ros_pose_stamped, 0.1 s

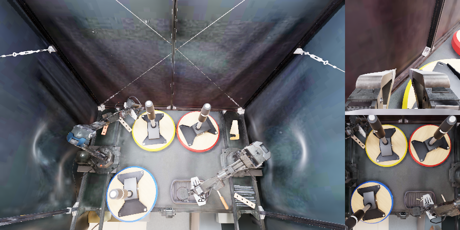R -209 -156 92, -11 11 -99, -96 -25 8, 11. L 375 229 137, 61 -68 -41, -75 -66 0, 19. Camera -217 9 1240, 43 -1 -90, 2 -100 2
right_pose: {position: {x: -0.2091, y: -0.1563, z: 0.0921}, orientation: {x: -0.787, y: 0.612, z: 0.078, w: 0.010}}
right_gripper: {position: 0.0107}
left_pose: {position: {x: 0.3748, y: 0.2294, z: 0.1373}, orientation: {x: 0.765, y: -0.344, z: 0.496, w: 0.223}}
left_gripper: {position: 0.0193}

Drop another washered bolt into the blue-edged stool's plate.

right_pose: {position: {x: -0.1934, y: -0.1609, z: 0.0725}, orientation: {x: -0.776, y: 0.629, z: 0.044, w: 0.008}}
right_gripper: {position: 0.0103}
left_gripper: {position: 0.0191}
